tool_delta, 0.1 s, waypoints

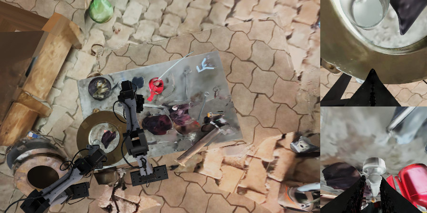R -105 1394 264, 30 95 1, 13 -5 99, 29. L -358 1421 -49, -2 99 11, 100 2 3, 0. Camera 1457, 0 98 18, 100 0 0

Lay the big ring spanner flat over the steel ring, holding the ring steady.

R564456441509500530471 L503504513499502499500
